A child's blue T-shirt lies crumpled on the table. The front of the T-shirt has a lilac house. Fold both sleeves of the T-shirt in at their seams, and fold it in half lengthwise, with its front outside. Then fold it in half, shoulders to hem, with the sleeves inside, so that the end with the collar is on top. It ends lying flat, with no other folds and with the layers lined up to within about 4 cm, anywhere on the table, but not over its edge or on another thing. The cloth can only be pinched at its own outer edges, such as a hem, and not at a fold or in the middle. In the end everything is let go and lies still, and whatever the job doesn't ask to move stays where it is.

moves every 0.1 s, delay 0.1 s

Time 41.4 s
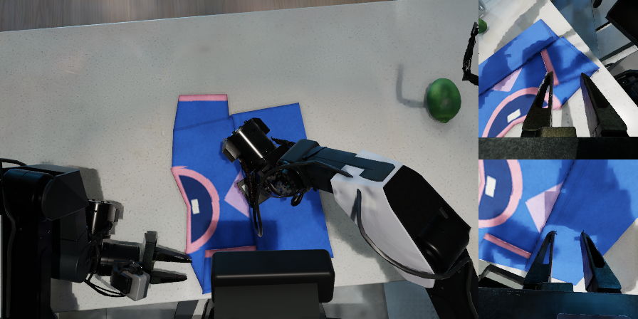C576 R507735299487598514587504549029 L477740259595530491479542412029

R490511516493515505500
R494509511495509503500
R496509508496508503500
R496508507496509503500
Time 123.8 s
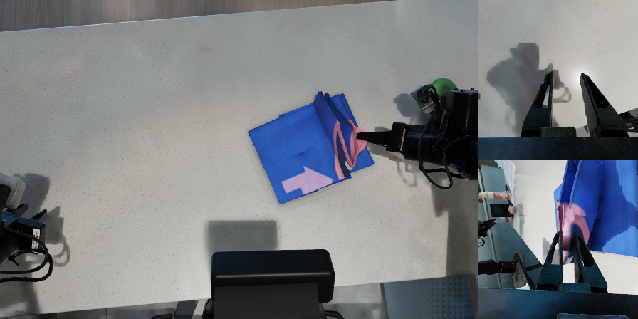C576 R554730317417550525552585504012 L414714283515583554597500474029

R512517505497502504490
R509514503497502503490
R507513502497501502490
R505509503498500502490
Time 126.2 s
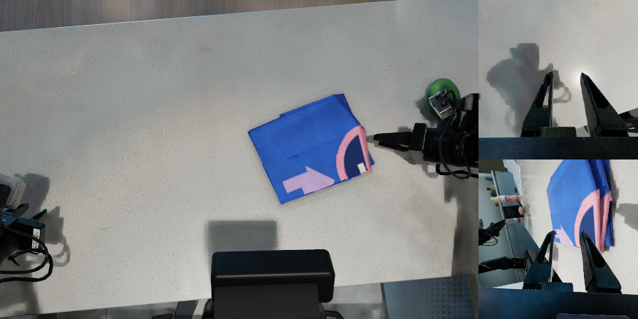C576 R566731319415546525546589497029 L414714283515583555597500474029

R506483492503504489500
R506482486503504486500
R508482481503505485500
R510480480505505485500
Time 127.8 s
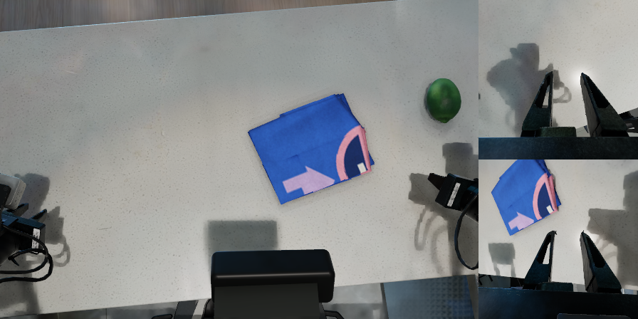C576 R582714294474582551592537489029 L414714283515583555597500474029

R502497493501501497500
R503497494501501496500
R503498492501501495500
R502497493501501496500
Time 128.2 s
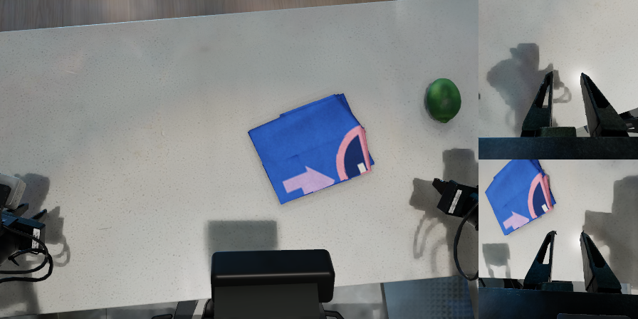C576 R584713292479582553594532487029 L414714283515583555597500474029

R500499495
R499500498
hold
hold
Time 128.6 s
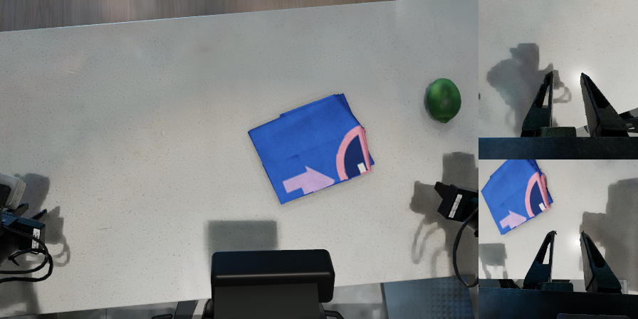C576 R584713291481582554594531487029 L414714283515583555597500474029

hold
hold
hold
hold
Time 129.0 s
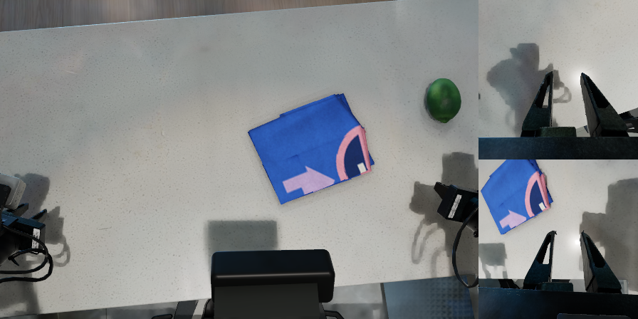C576 R584713291481582553594531487029 L414714283515583555597500474029

hold
hold
hold
hold
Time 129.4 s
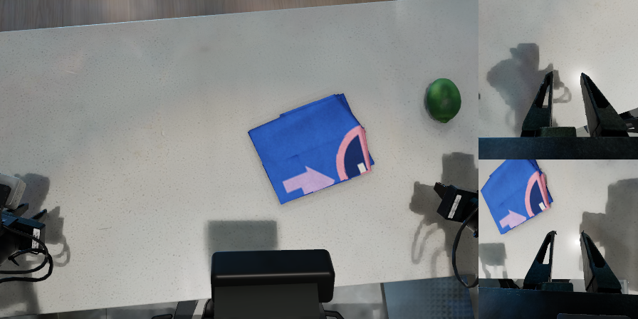C576 R584713291481582553594530487029 L414714283515583555597500474029

hold
hold
hold
hold
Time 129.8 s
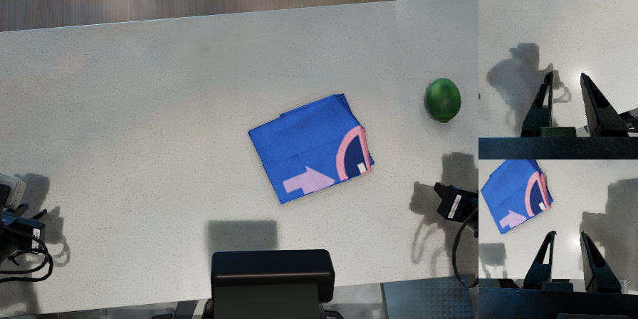C576 R584713291481582553594530487029 L414714283515583555597500474029

done
